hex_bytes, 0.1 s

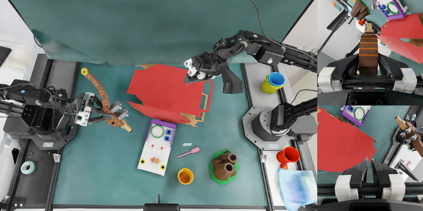R 96 600 372, -58 81 -8, -75 -57 -35, 5. L -178 668 281, 91 40 -10, -17 59 79, 36. Camera 906, -1 91 42, 100 1 0

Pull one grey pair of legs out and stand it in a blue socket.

8458668187DF7F9774BC58287B083E8757BE854FFF
